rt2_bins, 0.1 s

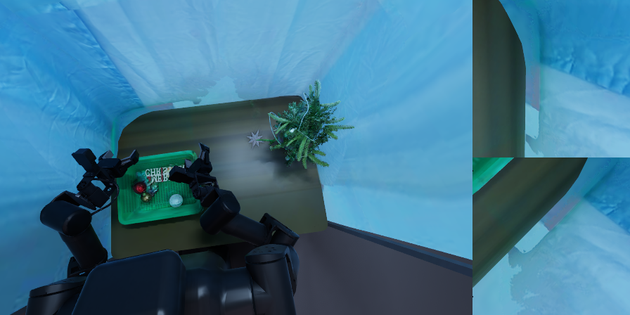R 397 -41 180, 86 21 -47, 46 -73 51, 92. L 438 222 201, 78 -24 -57, -17 -97 18, 107. Camera 207 -183 971, 17 -3 -98, -15 -99 0

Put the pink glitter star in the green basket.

0 133 114 125 134 128 110 1 128 128 128 128 128 128 0
